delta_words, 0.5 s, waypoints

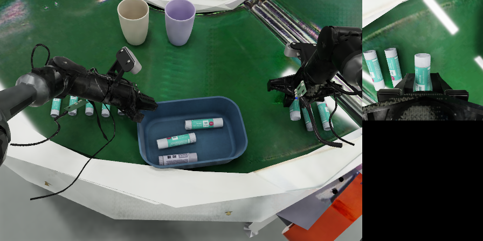R 302 645 402, -1 100 4, -100 -1 5, 22. L -36 663 398, 78 61 12, -40 33 86, 3. Camera 730, 5 88 47, 100 -6 0

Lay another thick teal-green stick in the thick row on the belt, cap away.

R right 16 down 57 away 7 tipnear 3 ccw 5 close 6 L right 0 tipaway 0 close 3
